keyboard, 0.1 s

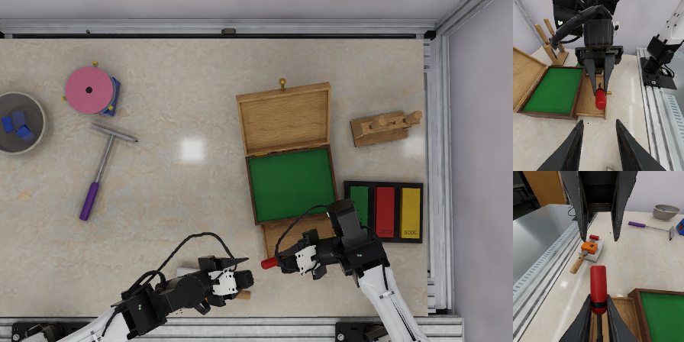R 64 1095 -148, -88 42 -21, -23 1 97, 19. L -15 1050 -165, 85 49 20, 23 1 -97, 42. Camera 1230, 1 100 5, 100 -1 0

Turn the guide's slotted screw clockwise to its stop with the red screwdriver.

R> x19 L> x1
